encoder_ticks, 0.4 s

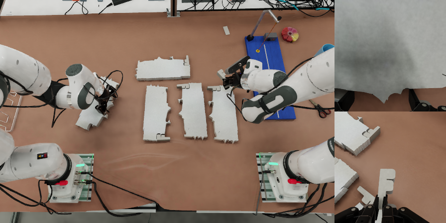R joints 18 11 12 -161 -1 206 -8, 432 -267 106, 47 31 -82, 58 -81 3, 10. L joints 11 13 -34 -159 -15 170 -78, 338 347 18, -4 -13 -99, 93 -37 1, 88. Camera -64 18 1047, 33 2 -94, -1 -100 -2
2251,2174,2181,215,2038,4397,1961,10,2168,2191,1662,240,1880,3981,1163,88

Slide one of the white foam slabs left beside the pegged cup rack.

2140,2165,2103,230,2016,4378,1998,0,2249,2238,1818,340,2096,3884,1405,88
